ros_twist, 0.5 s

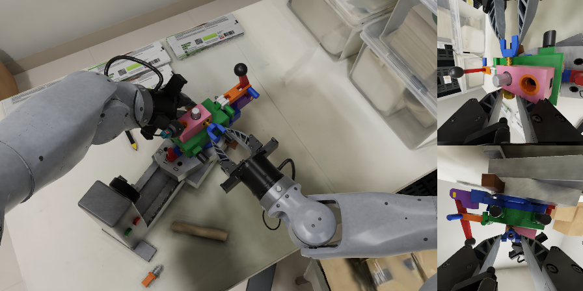R 433 -148 148, 97 25 -1, -25 96 -15, 33. L 525 -121 155, 16 -69 -70, -17 68 -71, 21. Camera 117 23 809, 41 -21 -89, -47 -89 0

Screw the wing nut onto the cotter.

right_twist: {linear: {x: 0.001, y: 0.001, z: 0.000}, angular: {x: 0.59, y: 0.14, z: -0.02}}
right_gripper: {position: 0.000}
left_twist: {linear: {x: 0.000, y: 0.000, z: 0.000}, angular: {x: 0.00, y: 0.00, z: 0.00}}
left_gripper: {position: 0.000}
